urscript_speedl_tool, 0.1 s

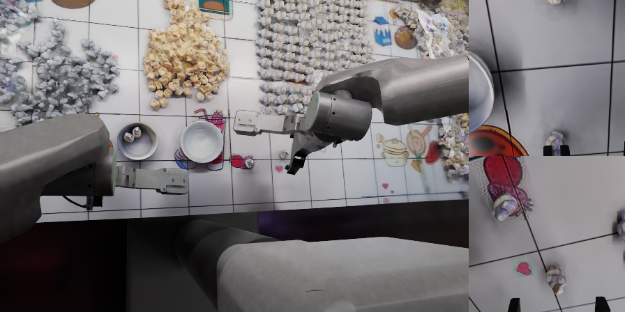R 339 639 116, 21 98 -4, 20 0 98, 68. L -66 666 39, 0 100 1, 0 1 -100, 7. Camera 699, 29 94 15, 95 -30 0

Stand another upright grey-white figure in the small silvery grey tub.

speedl(in_tool([-0.039, 0.029, 0.001, -0.04, 0.11, -0.01]), a=5) # right
rq_move(1) # right
speedl(in_tool([-0.006, 0.003, -0.052, -0.03, -0.01, -0.03]), a=5) # left
rq_move(246) # left
